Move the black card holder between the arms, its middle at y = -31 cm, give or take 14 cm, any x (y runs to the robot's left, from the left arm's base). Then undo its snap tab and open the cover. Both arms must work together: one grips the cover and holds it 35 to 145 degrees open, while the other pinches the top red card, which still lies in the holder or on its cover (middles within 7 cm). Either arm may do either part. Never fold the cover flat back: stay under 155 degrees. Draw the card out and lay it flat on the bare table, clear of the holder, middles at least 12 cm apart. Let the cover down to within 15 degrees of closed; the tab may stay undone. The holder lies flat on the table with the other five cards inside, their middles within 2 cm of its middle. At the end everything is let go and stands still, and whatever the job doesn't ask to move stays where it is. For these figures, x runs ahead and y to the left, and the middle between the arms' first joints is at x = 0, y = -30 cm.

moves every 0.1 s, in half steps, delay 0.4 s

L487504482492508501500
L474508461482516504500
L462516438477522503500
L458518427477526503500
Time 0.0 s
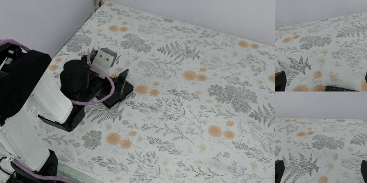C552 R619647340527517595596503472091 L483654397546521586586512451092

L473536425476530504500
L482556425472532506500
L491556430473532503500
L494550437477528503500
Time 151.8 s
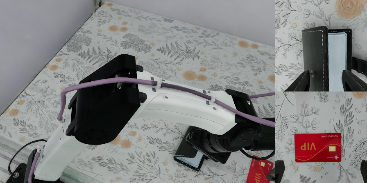C552 R585660322467593518546499589091 L540665337492590542584529454039

R532482459494494505500 L508506483502500495494
R516488473495494504500 L513516479500500496507
R496498482495492504500 L511524475502500499507
R488502488495494504500 L507524482500498500505
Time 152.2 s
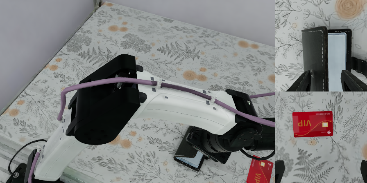C552 R595654318468593519546497589091 L541665336492590542584529454031

R490504491495496504500 L507530482501498502507
R490504493497498503500 L507530486501498502507
R491504495 L508530488
R491504495 L509524490
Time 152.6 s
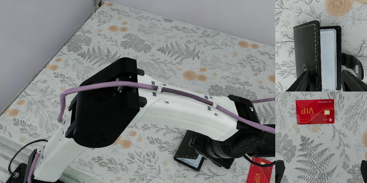C552 R599652315468593518545498589091 L543666333495590543584527453037

R491504495 L508524494
R491504495 L507524497
R491504495 L505522498
R491504495 L505526498
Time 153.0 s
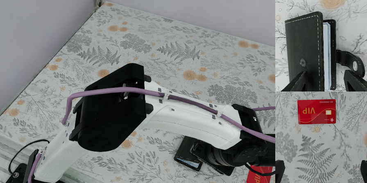C552 R599652315468593518545498589091 L544669331494590543584528454044

R493504494 L504528498
R494504496 L501524497
R494504496 L499522498
R494504496 L497518499
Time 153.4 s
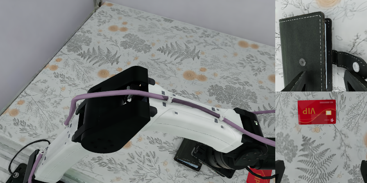C552 R599652315467593518545498589091 L544671331495590543585527454044

R497506497 L497518499
R497506497 L497518497
R497506497 L497518497
R497506497 L497516499
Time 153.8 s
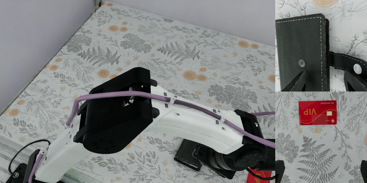C552 R598652315467593518545499589091 L545672331495590543585527454044

R497504497 L496514500
R497504497 L496514500
R497504497 L496514500
R497504497 L495514498
R497504497 L495514498
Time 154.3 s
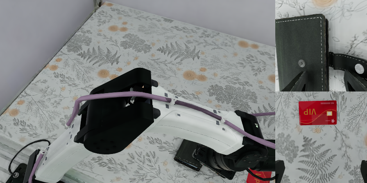C552 R598652315467593518545499589091 L545672331495590543585527454044

R497506497 L496512500
R497504497 L495512498
R497504497 L495512498
R497504497 L495512498
R497504497 L495512498
R497504497 L495510498
R498504496 L493510499
R498504496 L493510499
R498504496 L497488499500500500500
R498504496 L499468498500500496500
R498504496 L493436499498500490500
R498504496 L488404499494500481500
R498504496 L477372503488500473526
L459354507484500470526
L442372513481502471538
L431402518478502475523
L442450513482504488514
L468480501484504494500
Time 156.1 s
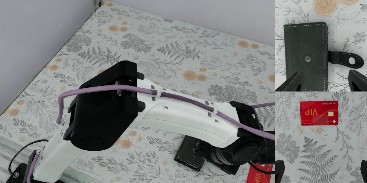C552 R598652314466593517545500589091 L546659330507591542587515454068

L490498491488506499500
L494508487490506502500
L493506490492506501500
L492506493494506501500
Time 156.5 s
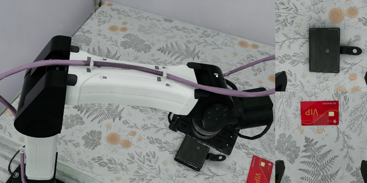C552 R598652314466593517545500589091 L538645335516591537590503456091

L492506493494506501500
L492506493494506501500
L494504492494504501500
L494502492494504501500
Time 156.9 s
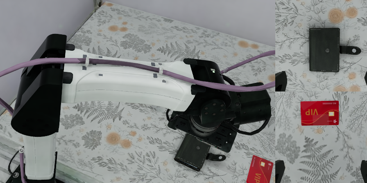C552 R598652314466593517545500589091 L538645334516592536589502455091

L494502492494504501500
L494502492494504501500
L494502492494504501500
L494502492494504501500
L494502492494504501500
L493502494
L495498498
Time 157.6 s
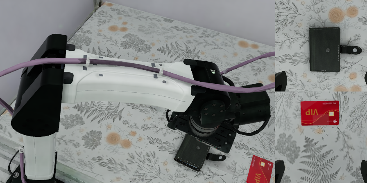C552 R598652314466593517545500589091 L537646334516592536589503454091

L496496500
L496494502
L496494502
L497494503
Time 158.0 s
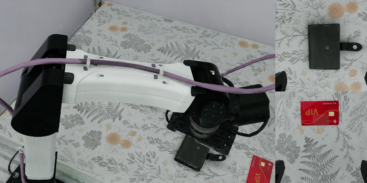C552 R598652314466593517545500589091 L537647333515593533588502453091

L497492503
L499492503
L499492503
L499492503
L499492503
L499492503
L499492503
L499492503
L499494503
L499496503
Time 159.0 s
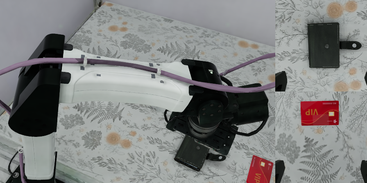C552 R598652314466593517545500589091 L537646333516593533588502452091

done
